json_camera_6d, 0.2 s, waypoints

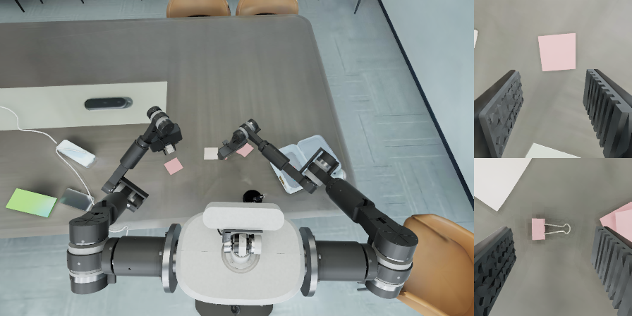R -43 -25 1463, -18 23 96, 81 -52 28, 48. L -313 -37 1311, -2 46 89, -87 44 -24, 40. Camera 1345, 2 -46 -89
{"right": {"position": [-0.043, -0.025, 1.463], "rotation": [-0.563, -0.821, 0.095, 0.807, -0.521, 0.279], "gripper": 0.048}, "left": {"position": [-0.313, -0.037, 1.311], "rotation": [0.500, 0.773, -0.392, -0.866, 0.437, -0.242], "gripper": 0.040}}

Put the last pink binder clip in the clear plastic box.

{"right": {"position": [-0.046, -0.021, 1.472], "rotation": [-0.568, -0.818, 0.096, 0.804, -0.525, 0.281], "gripper": 0.048}, "left": {"position": [-0.313, -0.038, 1.311], "rotation": [0.500, 0.772, -0.391, -0.866, 0.437, -0.243], "gripper": 0.040}}
